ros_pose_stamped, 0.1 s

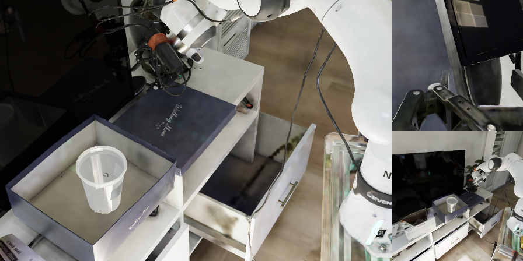R 648 -436 591, 65 22 -72, 72 -49 50, 78. Camera 218 695 1490, 16 -72 -68, -98 -22 0
pose: {position: {x: 0.6483, y: -0.4363, z: 0.5909}, orientation: {x: 0.783, y: 0.498, z: 0.361, w: 0.089}}
gripper: {position: 0.0777}

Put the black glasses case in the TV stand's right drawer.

pose: {position: {x: 0.6510, y: -0.4373, z: 0.5905}, orientation: {x: 0.784, y: 0.496, z: 0.362, w: 0.091}}
